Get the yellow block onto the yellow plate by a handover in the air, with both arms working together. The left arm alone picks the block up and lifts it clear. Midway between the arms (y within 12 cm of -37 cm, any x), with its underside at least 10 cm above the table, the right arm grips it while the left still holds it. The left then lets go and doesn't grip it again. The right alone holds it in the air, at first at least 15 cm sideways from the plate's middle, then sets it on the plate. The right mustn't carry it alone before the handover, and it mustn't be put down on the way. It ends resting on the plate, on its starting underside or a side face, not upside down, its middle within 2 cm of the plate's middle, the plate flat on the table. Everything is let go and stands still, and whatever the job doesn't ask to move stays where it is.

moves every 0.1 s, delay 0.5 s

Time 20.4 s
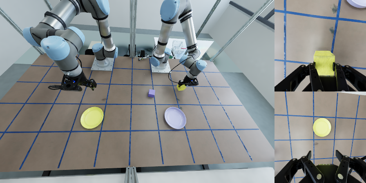C559 R423628326491599505400491496087 L630683379499600500401499490051

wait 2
L499500498
L495499492498498500490
L490498482496497500490
L482496469493495500490
L474495456491493500490
L464493444488491501490
L453491434486489503490
L440488426484488505490
L427486421483487508490
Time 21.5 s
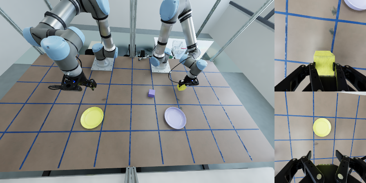C559 R423628326491599505400491496087 L629682377500600499401499489051

L414483418483486511490
L400481418482486514490
L419485438487490512490
L409483441487490514490
L399481445488491517490
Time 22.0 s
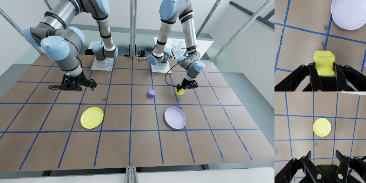C559 R423628326491599505400491496087 L618680361499599486402496479051

L382478446488490520490
L403482459491492517490
L393480464492493519490
L385479471493493521490
L372476476495494524490
